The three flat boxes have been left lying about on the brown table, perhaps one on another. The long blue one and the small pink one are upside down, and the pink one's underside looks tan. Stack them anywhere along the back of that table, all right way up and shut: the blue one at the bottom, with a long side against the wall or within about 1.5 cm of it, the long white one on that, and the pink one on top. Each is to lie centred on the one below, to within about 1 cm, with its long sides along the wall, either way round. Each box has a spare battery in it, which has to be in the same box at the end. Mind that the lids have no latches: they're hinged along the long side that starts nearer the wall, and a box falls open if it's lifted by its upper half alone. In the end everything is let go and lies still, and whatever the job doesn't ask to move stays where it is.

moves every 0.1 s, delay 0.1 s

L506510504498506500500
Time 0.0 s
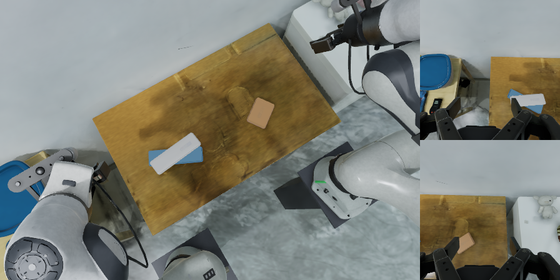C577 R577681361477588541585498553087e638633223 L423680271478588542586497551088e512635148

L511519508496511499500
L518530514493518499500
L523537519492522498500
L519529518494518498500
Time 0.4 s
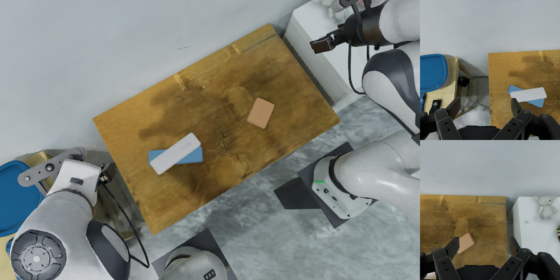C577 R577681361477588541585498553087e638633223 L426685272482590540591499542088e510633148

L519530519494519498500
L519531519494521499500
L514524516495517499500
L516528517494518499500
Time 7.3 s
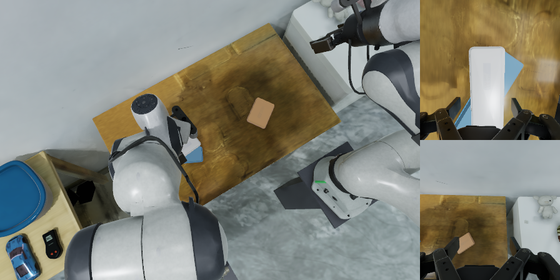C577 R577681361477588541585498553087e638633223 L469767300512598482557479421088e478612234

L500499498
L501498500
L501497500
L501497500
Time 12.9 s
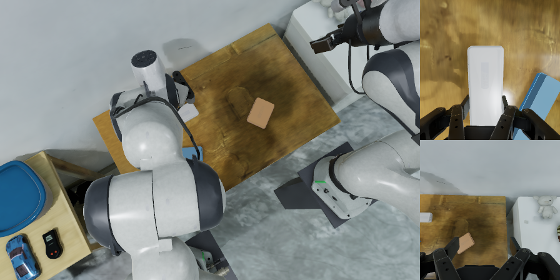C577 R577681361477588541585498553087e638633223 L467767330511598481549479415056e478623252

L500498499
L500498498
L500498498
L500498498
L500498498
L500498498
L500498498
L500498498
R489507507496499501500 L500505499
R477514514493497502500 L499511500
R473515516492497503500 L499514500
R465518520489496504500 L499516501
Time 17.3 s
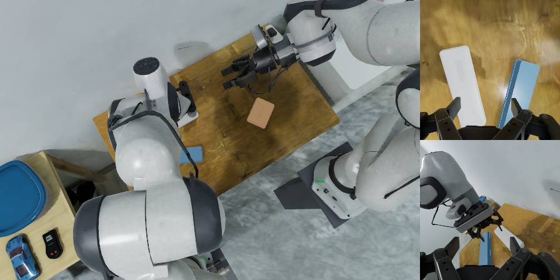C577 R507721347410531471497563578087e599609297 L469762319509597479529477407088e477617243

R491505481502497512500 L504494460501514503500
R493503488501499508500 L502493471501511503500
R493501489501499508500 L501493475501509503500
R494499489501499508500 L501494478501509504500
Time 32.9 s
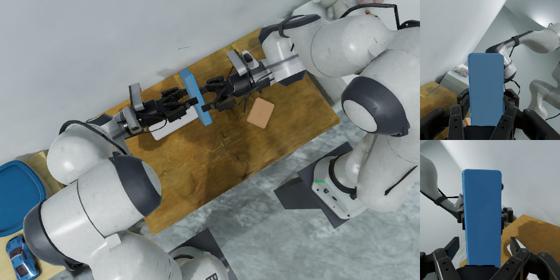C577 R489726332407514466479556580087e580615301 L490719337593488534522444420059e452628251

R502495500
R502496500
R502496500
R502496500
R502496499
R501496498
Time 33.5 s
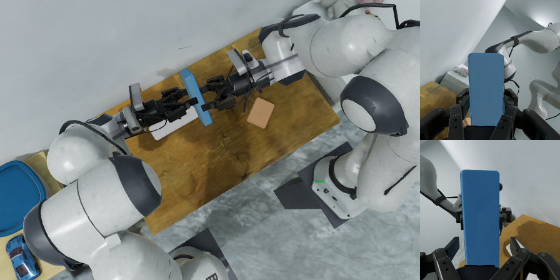C577 R489726333407514466479556580087e580615301 L490719337593488534522444420059e452628251

R501496498
R501497498
R501497498
R502498498
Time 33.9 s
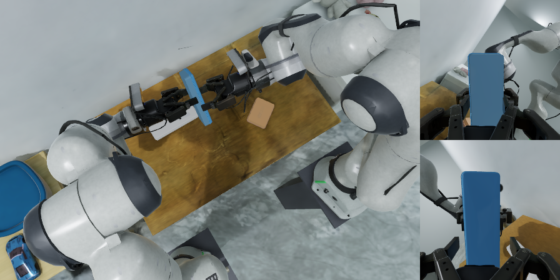C577 R489725333407513466479556580087e580615301 L490719337593488534522444420059e452628251

R502499498
R502500498
R502501498
R502501498
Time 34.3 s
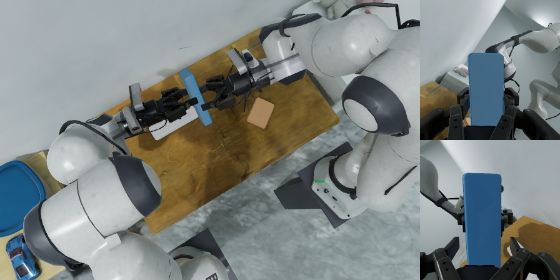C577 R489725333407513466478556580087e581615301 L490719337593488534522444420059e452628251

hold
hold
hold
hold
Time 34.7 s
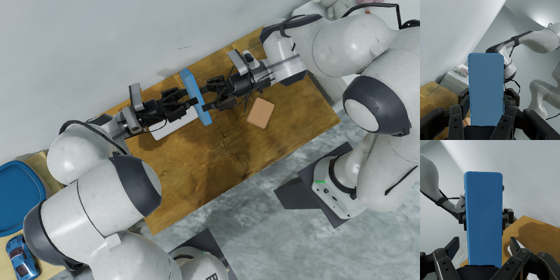C577 R489725333407512466478556580087e581615301 L490719337593488534522444420059e452628251

hold
R500501500500499500460
R500501500500499500460
R500501500500499500460
R500501500500499500460
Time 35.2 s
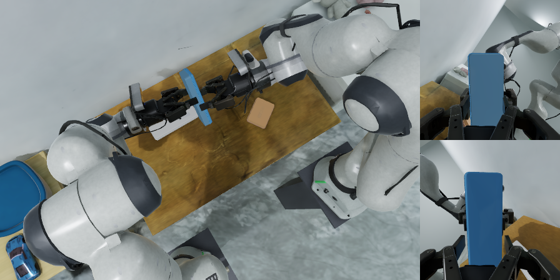C577 R489725333407512466478556580064e581615301 L490719337593488534522444420059e452628251

R500500500500499500460
R500500500500499500460
R500500500500499500460
hold
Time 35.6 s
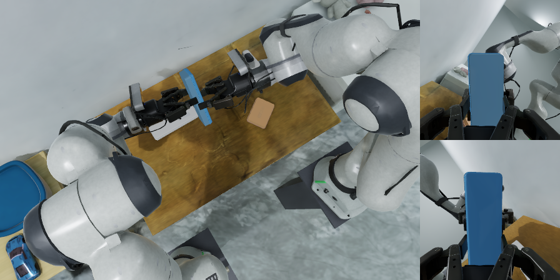C577 R489725333407513466478556580058e581615301 L490719337593488534522444420059e452628251

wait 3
L500500500500500500529
L500500500500500500529
L500500500500500500529
L499500500500500500524
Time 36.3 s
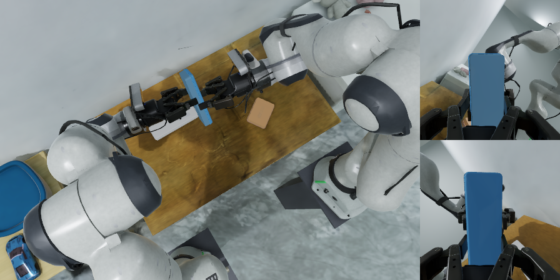C577 R489725332407513465478556580058e581615301 L490719337593488534522444420070e452628251

R498501502 L499500500500500500512
R498501502
R498502502
R498502502
R498502502
R499502502
R499502501
R499502501
R510500506501501499490 L486502495
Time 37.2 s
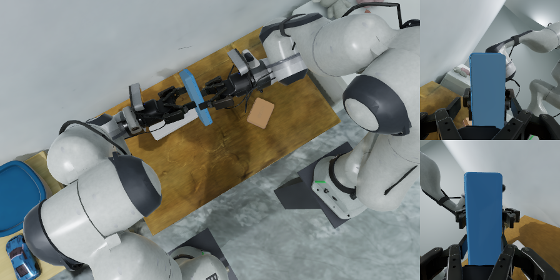C577 R489725332407512465477556580057e581615301 L490719337593488534522444420088e452628251

R521498510502500498490 L473504490
R525497511503500498490 L467504488
R520496506506498495490 L461505485500500503500
R512494500509497493490 L459508483500501506500
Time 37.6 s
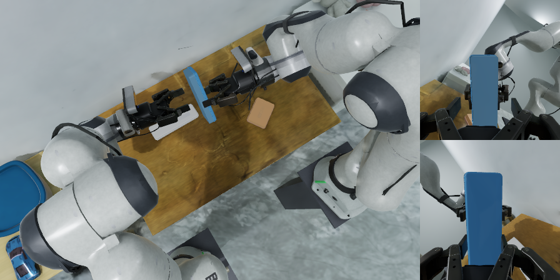C577 R493726335407515465479555581057e582615302 L484719334593490534523444420088e451628250

R504492494512495491490 L458509482499501508500
R500489492510496493490 L469505487500501506500
R495488488511495492490 L470504485500502510500
R493491486512494489490 L469505482499502515500
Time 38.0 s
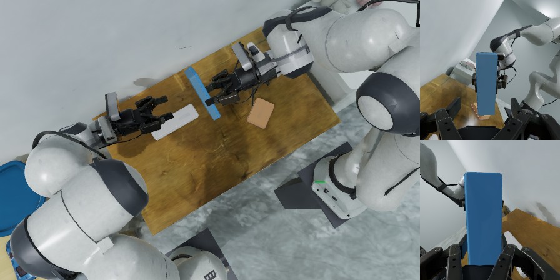C577 R495727337410525465480549585057e587612300 L471722329594497534527445421088e448627247

R493494486511494489490 L472504483499502516500
R490492487512494488490 L467504482499501519500
R490493487514494488490 L465505480499501521500
R492493489513495489490 L469505482499501519500
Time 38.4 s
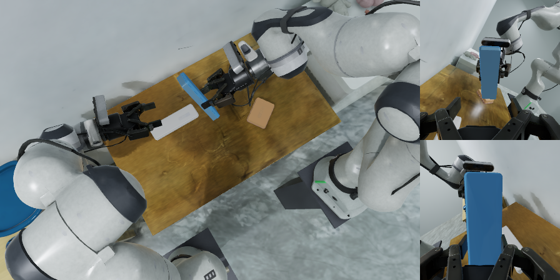C577 R492727334415538463480542589057e591610296 L463723324594510531532448420088e448625244

R491493489513494489490 L468506481499501519500
R491493489514494488490 L466507479499501520500
R493494491512495490490 L470508481499500518500
R490494491513495489490 L468507480499500519500
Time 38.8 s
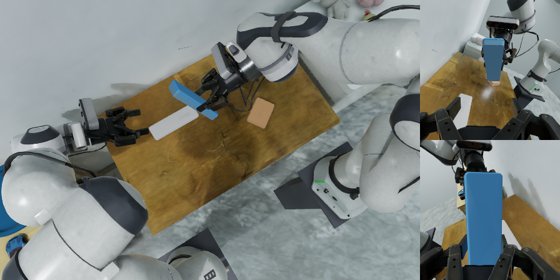C577 R488728332424554465480531593057e594609292 L451726318590532529541456420088e450620238

R490495491514495489490 L467508478499501520500
R491495492513495490490 L472507480499501518500
R487496492514495490490 L471506478500501518500
R485499493515495489490 L469507477500501520500
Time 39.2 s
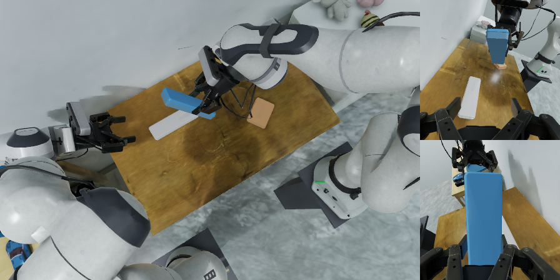C577 R485728330433567468477522595057e594608290 L440728312583549526547463420088e452617233

R486499495513496490490 L472507479500500518500
R481503496514495489490 L470507478499500519500
R477507498515495489490 L469507476499501520500
R478510501513496490490 L473506479499501517500
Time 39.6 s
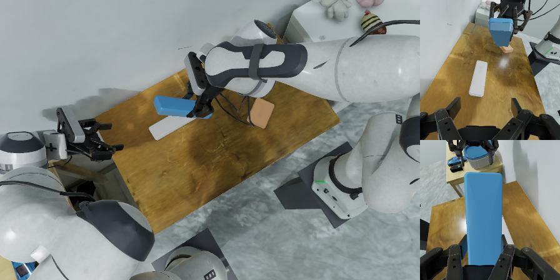C577 R480729328443578474474512596057e592608288 L429730306572565525553472420088e455614228

R471516502514496489490 L472506478500501518500
R467521504515495488490 L469507477500501520500
R468520505514495489490 L473507479500501518500
R463522505514495490490 L473505478500501517500
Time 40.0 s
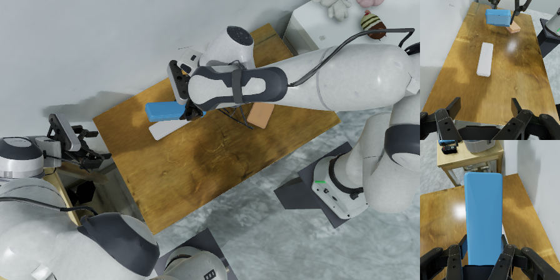C577 R475732328453586481471505595057e587610287 L419732301560576523555481419088e457612224

R459525507515495490490 L472505478499502518500
R459524508515496490490 L472506479499502518500
R456526509514496490490 L473505479499501518500
R455527510514496491490 L473505479500501517500
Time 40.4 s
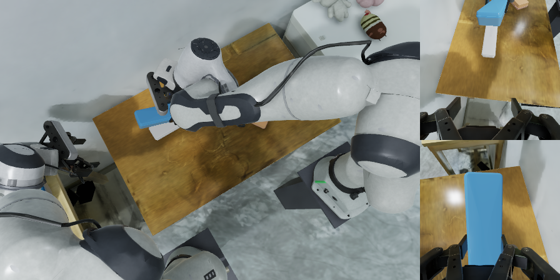C577 R464740328466594491465496594057e573615286 L407734294543588521557492418088e460610219

R454527512513495491490 L473505478500501517500
R465520511510496493490 L482503483500501513500
R465519511509496493490 L481503483500501513500
R464519512510496493490 L478504483500501514500
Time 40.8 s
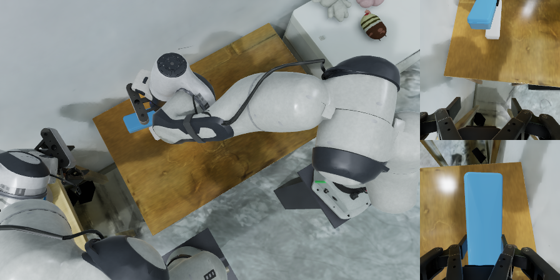C577 R453749330474597500461489591057e560624285 L398736289529594520556500417088e462608215

R460521512511496493490 L473505480500501516500
R467515509509497494490 L481503483500501512500
R465518509509497494490 L481503482500501513500
R465518510509497494490 L480502482499501514500
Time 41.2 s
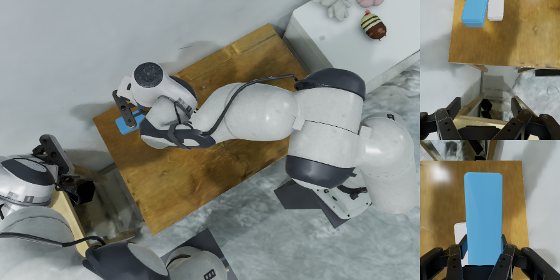C577 R445755332480598506457486589057e550633284 L390737285515597519555508417088e463608213

R465517511509497494490 L479503483499501514500
R466516511508497495490 L482502484500500512500
R474509509507498497490 L489501488500500508500
R478506509506498497490 L491500490500499507500
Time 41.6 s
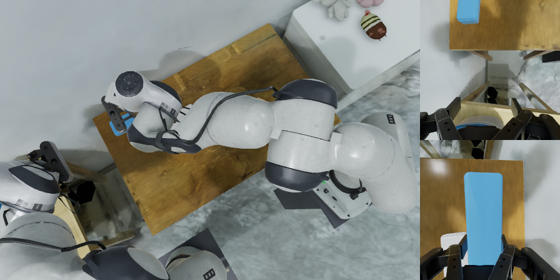C577 R437762334485598511454484587057e543642283 L383738281502598518551514415088e463608212

R481503508506499497490 L492500491500500506500
R483501508505499498490 L492500491500499506500
R484500507505499498490 L494500491500499505500
R486500507505499498490 L495500492500499505500
